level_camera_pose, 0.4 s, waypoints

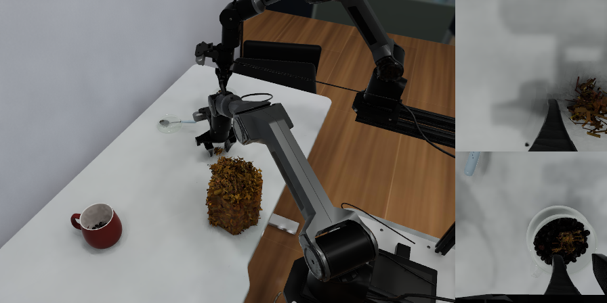R -16 650 994, -7 100 2, 3 -2 100, 35. L -29 766 778, -5 99 13, 93 0 36, 48. Camera 780, 0 71 71, 100 0 0
R496662498493600502503498600035 L493692445495599513593500536048

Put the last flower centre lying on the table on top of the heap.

R496662498493600502504498600036 L492692445495599514593500536002
